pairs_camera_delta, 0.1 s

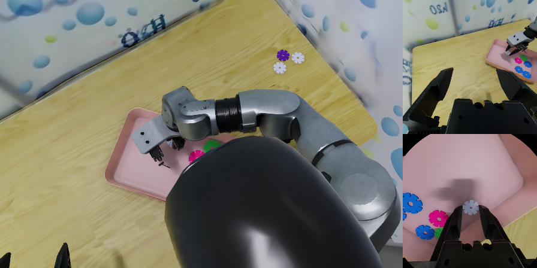R -64 12 714, -16 37 92, -50 -83 25, 30. L -253 185 482, -12 -62 77, 99 -15 3, 82. Camera 703, 0 -28 -96

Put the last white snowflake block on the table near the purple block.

R: position x=-1 y=+1 z=-1 rotation rx=-0.2 ry=+0.5 rz=+0.3 grip=-6 | L: position x=+0 y=+0 z=+0 rotation rx=+0.0 ry=-0.1 rz=+0.0
